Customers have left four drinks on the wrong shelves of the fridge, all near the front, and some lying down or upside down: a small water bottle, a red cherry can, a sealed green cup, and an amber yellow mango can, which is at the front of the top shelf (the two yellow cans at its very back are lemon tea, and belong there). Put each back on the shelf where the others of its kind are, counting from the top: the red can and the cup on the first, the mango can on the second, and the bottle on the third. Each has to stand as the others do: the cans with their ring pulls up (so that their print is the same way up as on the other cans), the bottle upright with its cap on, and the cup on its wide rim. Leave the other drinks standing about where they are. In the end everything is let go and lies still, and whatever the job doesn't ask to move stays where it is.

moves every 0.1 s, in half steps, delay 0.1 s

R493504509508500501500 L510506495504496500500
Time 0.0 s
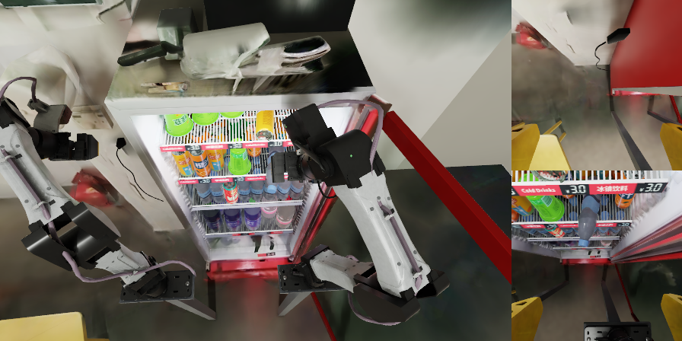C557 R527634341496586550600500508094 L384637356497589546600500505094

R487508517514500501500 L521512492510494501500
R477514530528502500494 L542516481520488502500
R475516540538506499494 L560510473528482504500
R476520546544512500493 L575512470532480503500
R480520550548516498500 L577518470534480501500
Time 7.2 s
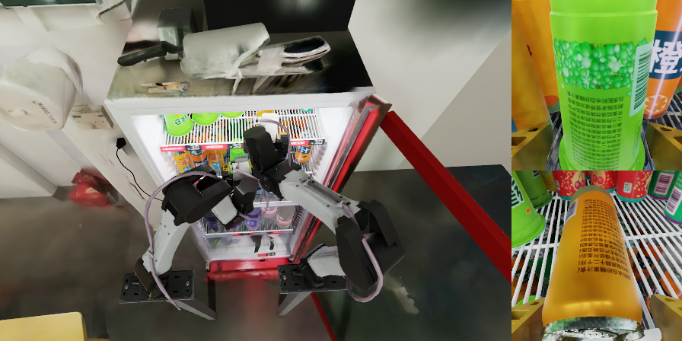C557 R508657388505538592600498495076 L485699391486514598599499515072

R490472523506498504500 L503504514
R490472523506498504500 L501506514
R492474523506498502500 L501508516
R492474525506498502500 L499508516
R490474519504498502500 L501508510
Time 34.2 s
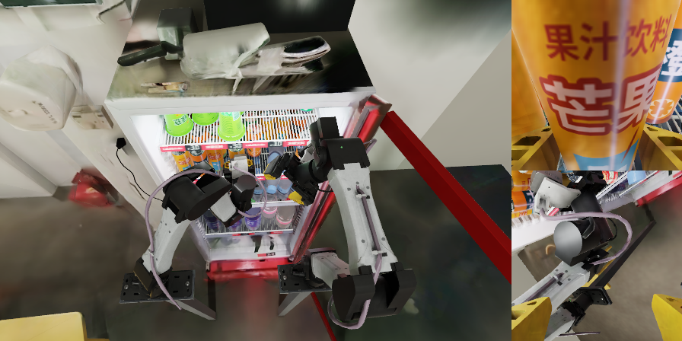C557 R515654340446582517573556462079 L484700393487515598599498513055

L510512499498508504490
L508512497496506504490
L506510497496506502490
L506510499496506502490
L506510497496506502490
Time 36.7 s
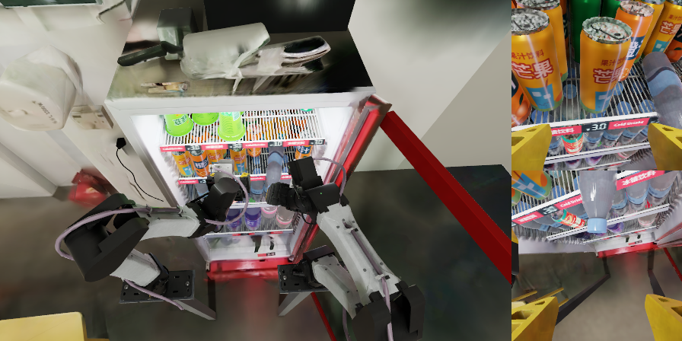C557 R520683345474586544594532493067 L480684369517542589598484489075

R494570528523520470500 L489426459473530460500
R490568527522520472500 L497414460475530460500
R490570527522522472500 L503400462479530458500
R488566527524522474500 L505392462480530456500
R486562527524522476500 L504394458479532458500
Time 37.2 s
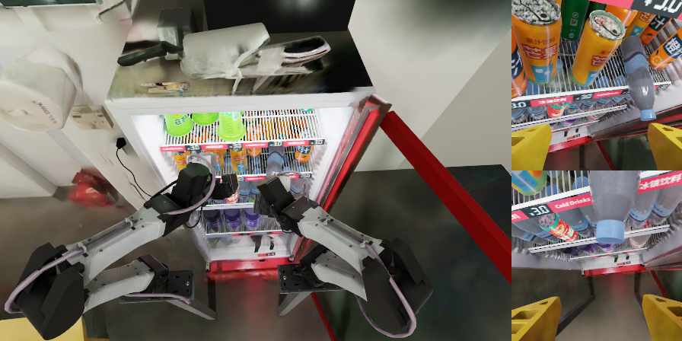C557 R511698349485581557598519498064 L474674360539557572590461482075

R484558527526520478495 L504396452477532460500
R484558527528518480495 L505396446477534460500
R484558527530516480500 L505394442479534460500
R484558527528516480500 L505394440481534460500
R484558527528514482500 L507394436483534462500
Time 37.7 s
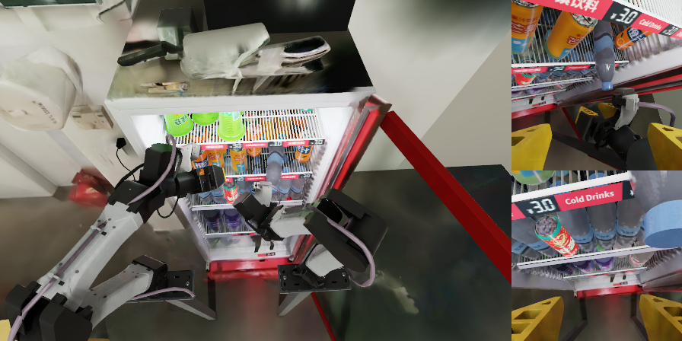C557 R501712354493572569599511499060 L471660351561561550576437484075

R480552528529514484500 L506394434485534463500
R488528525525512488500 L510418455496526474500
R480524528525512492500 L510422455496526474500
R467524537530510497500 L505424446488526473500
R471524530525508494500 L502434458496520478500
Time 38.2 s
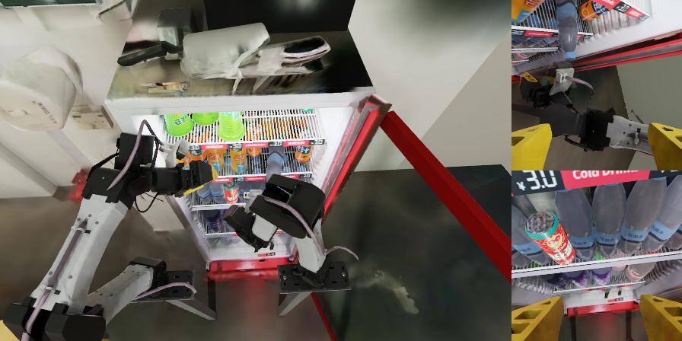C557 R495724357498563578600505499060 L470646340579555529559420489075

R478532526525508490500 L505428460502520476500
R467534531529506492500 L502428450496520476500
R459548535531504491500 L502434456498518478500
R463554531531504487500 L503442468508516481500
R467552529531504487500 L504458480513512487500
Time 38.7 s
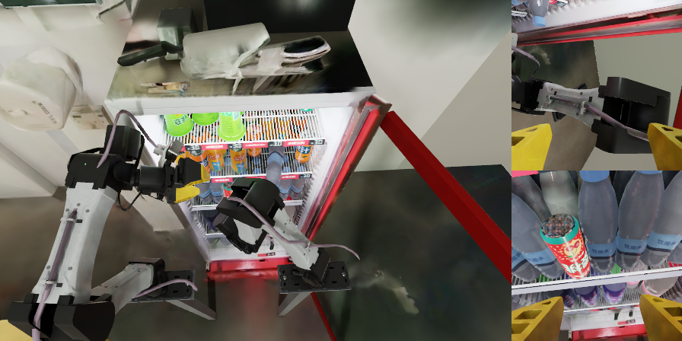C557 R486733362497551586600506500060 L470636332588545514546411497075

R472550526531504487500 L503472488515508493500
R478544522527504488500 L501482492514506497500
R484540519523504486500 L501486494510504499500
R489532515519504488500 L500488496510502499500
R491530513517506489500 L498488496510502499500
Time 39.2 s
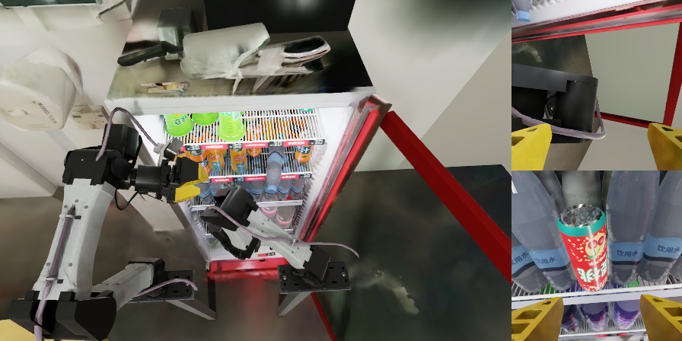C557 R478743367495537593600504503060 L470633330591541511542409494075

R495526510513506491500 L499490494508500501500
R499524510511506493500 L499492494508500501500
R501522508508506495500 L501494494
R501522506506508495500
R503520506506508497500
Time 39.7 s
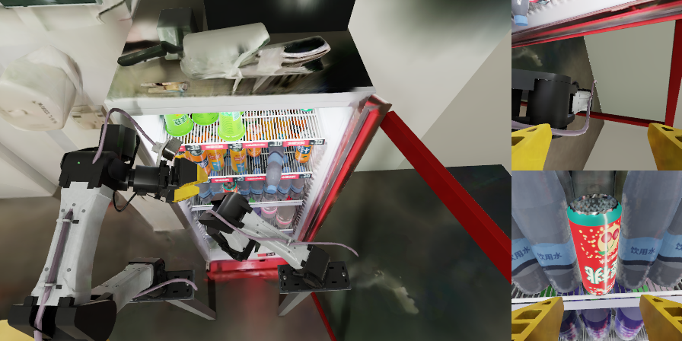C557 R474748369495532595600502505060 L470631329591540512541410490075

R503520506506508497500
R506522504504508496500
R505520506504508496500
R505520506504508498500
R507522507504508496500
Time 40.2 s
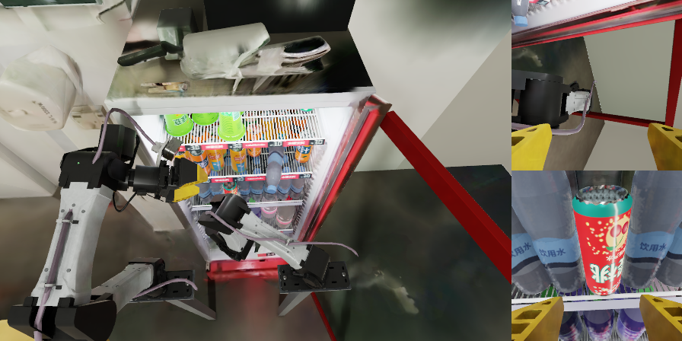C557 R472750370495531595600502505060 L470631329591540513541410490075

R512520503502508496500
R512514503502508496500
R512510503502508496500
R512508503504508498500
R512508503504508498500
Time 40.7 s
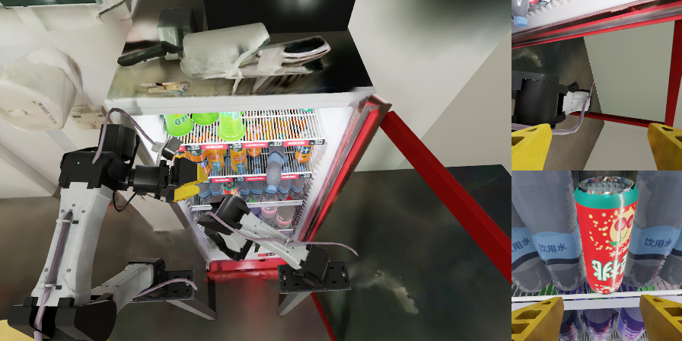C557 R472752370495531595600501505060 L470631330591540513541410490075

R512508503504508498500
R512506501504506498500
R508502501
R504500500
hold
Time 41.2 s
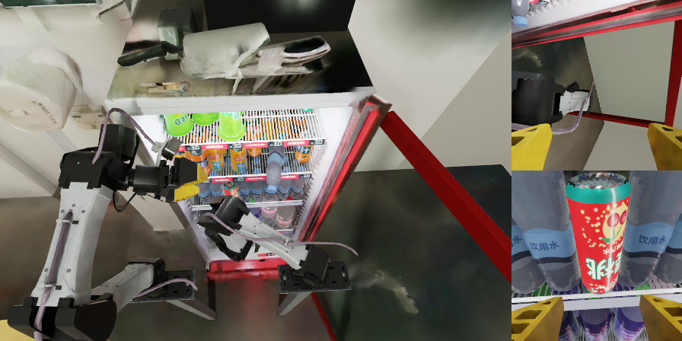C557 R473753370498530595600500502060 L470631330591540513541410490075

hold
hold
hold
R499508516502498500500
R499514534502496500500
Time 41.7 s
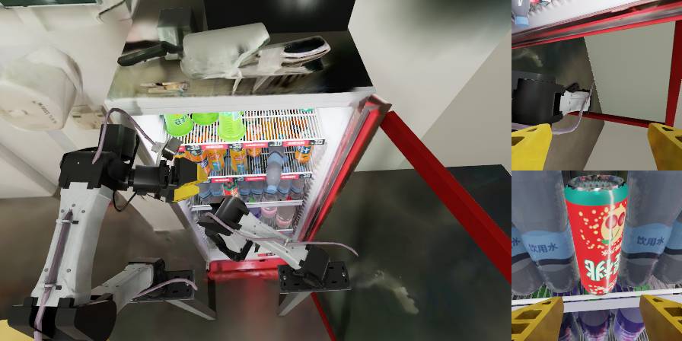C557 R473753371499529596600500501060 L470631330591540513542410490075

R500520544502494496500
R502522548501492494500
R496518542499490494500
R491514537498488496500
R487510531498490498500
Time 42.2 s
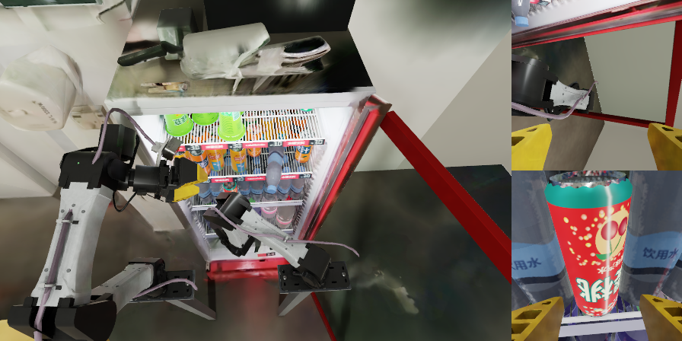C557 R474756379499525597600500501060 L470631330591540513542410490075

R490510527498490498500
R490508523498492498500
R492508521496492498500
R492506519496494500500
R492506519496494500500
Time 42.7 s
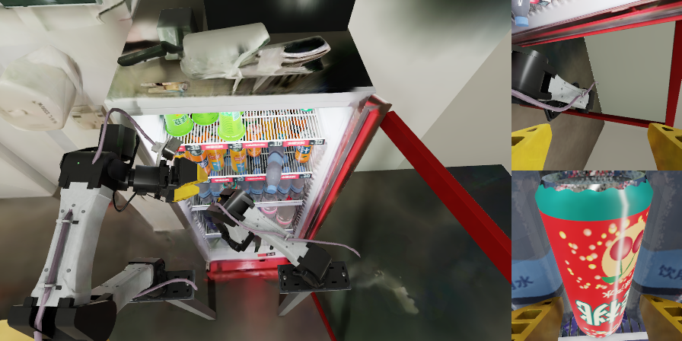C557 R474757384497525597600500503060 L470631330591540513542410490075

R492506519498494500500
R492506519498494500500
R492508519496494500500
R494504522496494500500
R494502520
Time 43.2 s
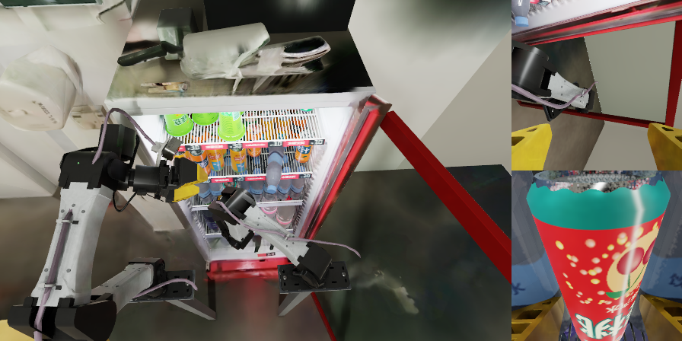C557 R473757387497525597600499503059 L470631330591540513542410490075

R494502518
R495500516
R495500516
R495500514
R495500514
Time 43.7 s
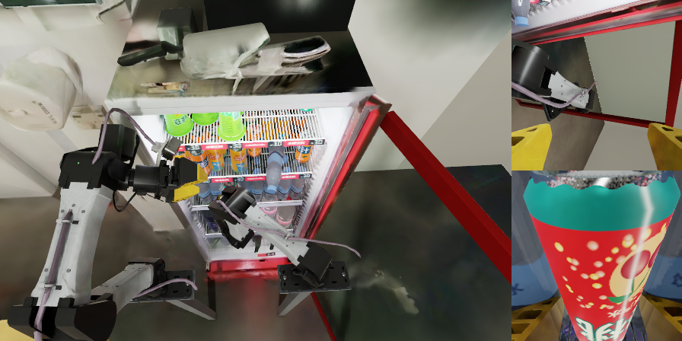C557 R473757387496526597600499504059 L470631330591540513542410490075

R497500514
R495498514
R497498516
R496498520
R496498522
R498498526
R498498524
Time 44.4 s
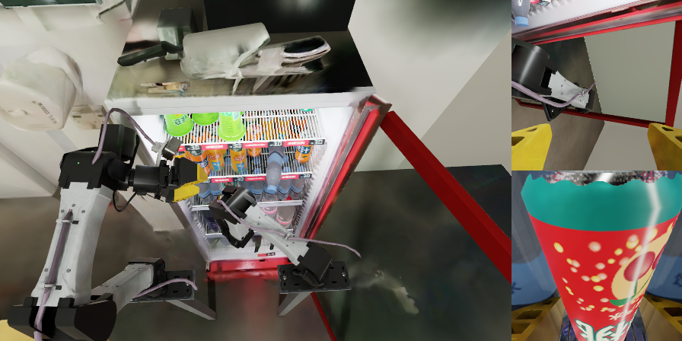C557 R473758388496526596600498505059 L470631330591540513542410490075

R498496522
R498496518
R498496518
R498496518
R498496518
R498496518
R498496518
R498496518502500504476
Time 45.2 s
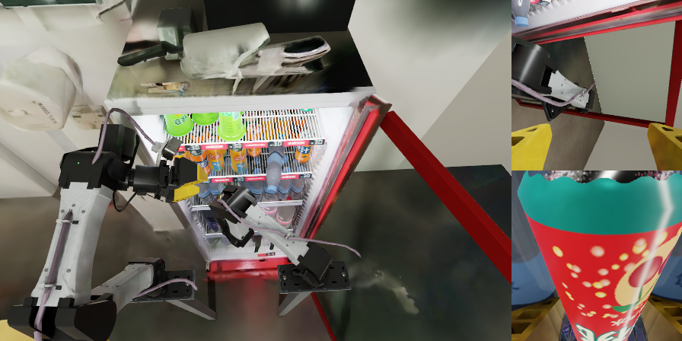C557 R473758388495527596600498505059 L470631330591540513542410490075

R498496518502500504476
R497496514500500502482
R497496514500500502482
R497496514500500502481
R497486510
R498478504
R498470500
R500464496
R500466496
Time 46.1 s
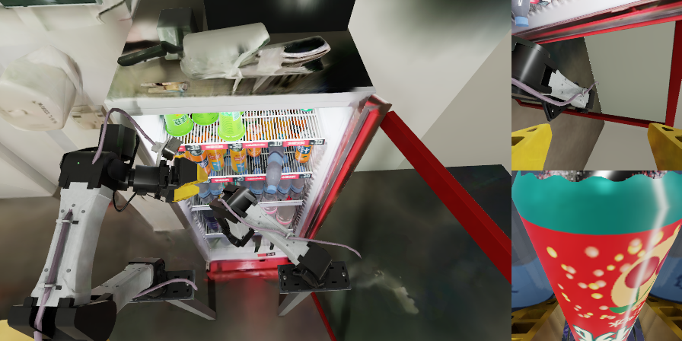C557 R473758388495527596600498506054 L470631330591540513542410490075

R496466500
R494466503503502506490
R494466503503502506490
R492466503503502506490
R494466503503502506490
R490466505505502506490
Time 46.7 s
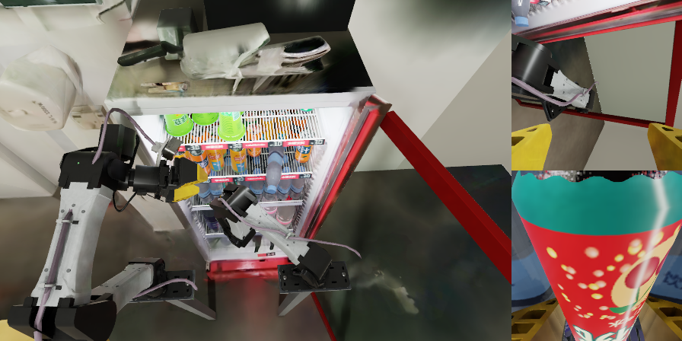C557 R474758387495529596600496506054 L470631330591540513542410490075

R487470507505502508490
R487474507505502506490
R492482505503502506490
R498492502
hold
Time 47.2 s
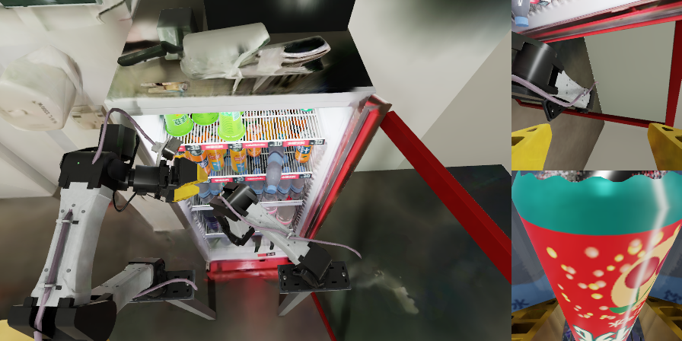C557 R473754388495527596600499506054 L470631330591540513542410490075

hold
hold
R502498478
R504498458
R504498434
R499498422
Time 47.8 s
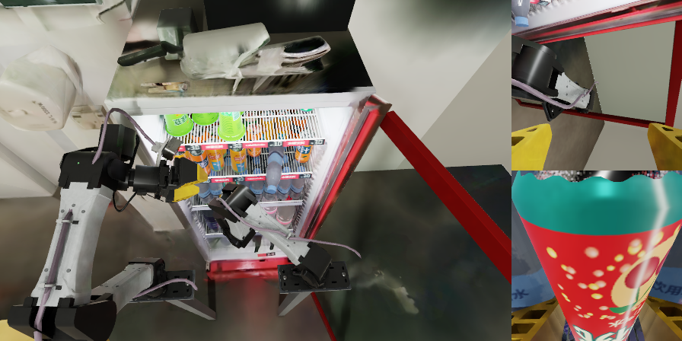C557 R474754384496527596600499505054 L470631330591540513542410490075

R498494424
R502490430502500500490
R505474446500500496490
R506464458501498494490
R502442472499496488490
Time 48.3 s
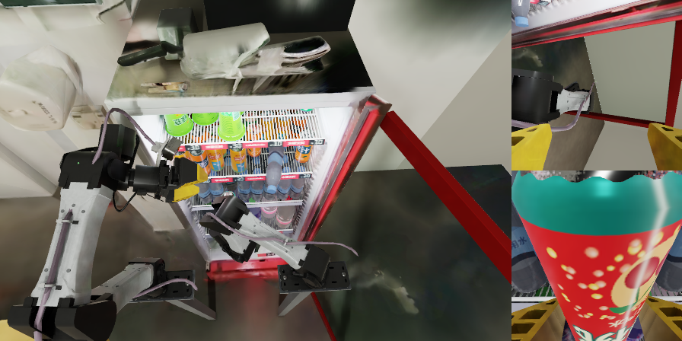C557 R474751370493527596600497508054 L470631330591540513542410490075

R502430478498492482490
R501442484497492484490
R499442486500488480490
R502444482498484474490
R502436478497480470490
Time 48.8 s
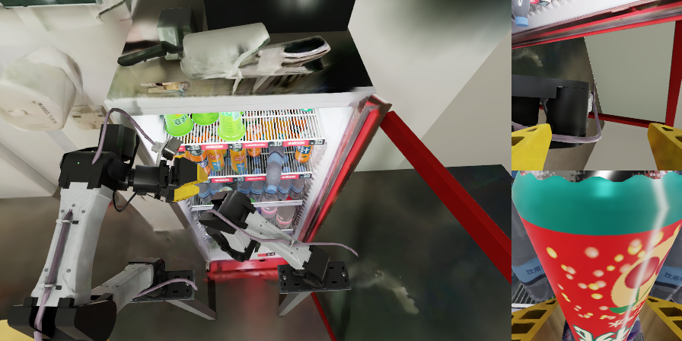C557 R474736367492527596599492511054 L470631330591540513542410490075

R493452483496482476490
R489450483498478478490
R494450479496476474490
R496438478497474470490
R489450485498476478490
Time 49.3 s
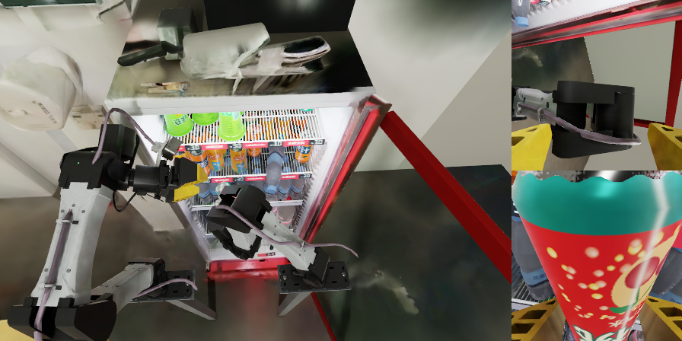C557 R475721364488529595596480519054 L470631330591540513542410490075

R489450485500474480490
R496452482500470476490
R500440482500466474490
R491454487500470480490
R493454489504468480490
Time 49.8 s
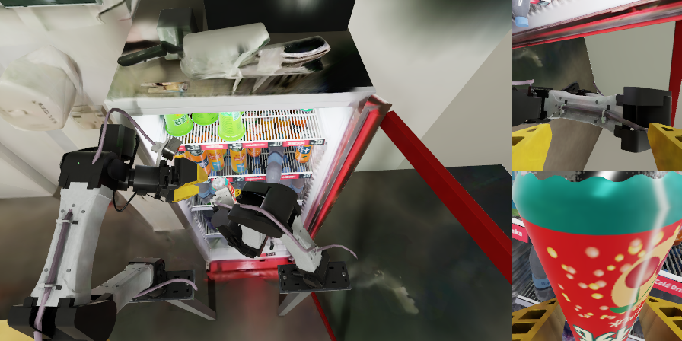C557 R476705361477528593591472531054 L470631330591540513542410490075

R499456488506464478490
R503450488508462477490
R499440488512458479490
R495438484516454479490
R491456483514458481490
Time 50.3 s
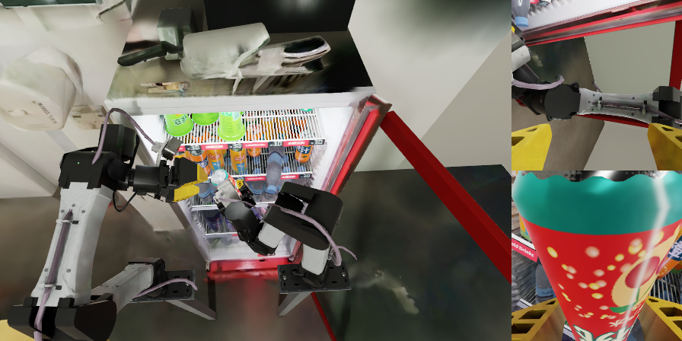C557 R479689360464523590583465542054 L470631330591540513542410490075

R490456479518454481490
R490452477522450482490
R488466479515458483490
R482458476521454486490
R484456473525450484490
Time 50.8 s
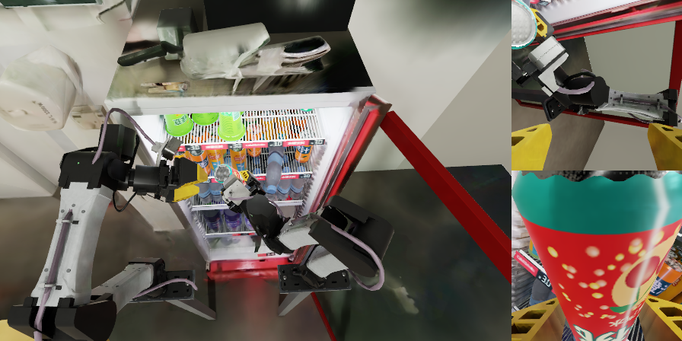C557 R483676359449513585574455551054 L470631330591540513542410490075

R489444467531446485490
R485436463537444487490
R482438456539442487490
R480446452540442483490
R478452448540444481490
